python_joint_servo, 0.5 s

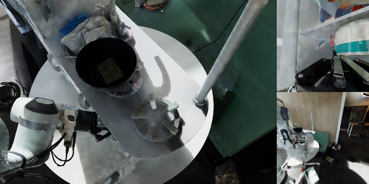R joints 5 34 16 -121 -98 115 150, 615 28 64, 54 -70 -46, 79 61 1, 5. Camera 487 -178 805, 34 30 -89, 64 -77 -1
arm.servo_j([0.084, 0.595, 0.276, -2.113, -1.713, 2.001, 2.624])
arm.gripper.move(0.005)

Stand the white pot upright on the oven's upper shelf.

arm.servo_j([0.087, 0.599, 0.271, -2.118, -1.744, 1.999, 2.624])
arm.gripper.move(0.000)
